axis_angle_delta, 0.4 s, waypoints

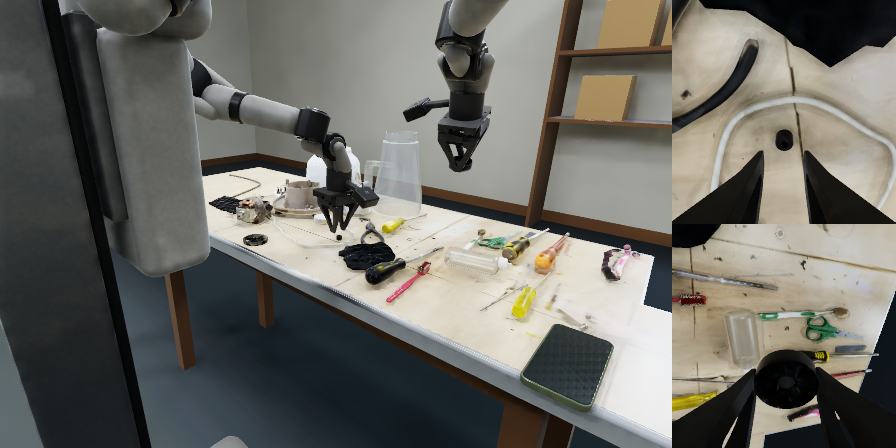R 479 -206 205, 29 12 -95, 94 17 30, 41. L 403 39 31, -1 1 -100, -99 12 1, 27. Camera -205 -538 337, 68 65 -34, 69 -72 0

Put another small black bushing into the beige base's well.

right position: 0.0 0.0 0.0; gripper: 3.0
left position: -0.1 -0.4 -1.6; rotation: -0.72 0.19 -0.67 0.7; gripper: 2.8
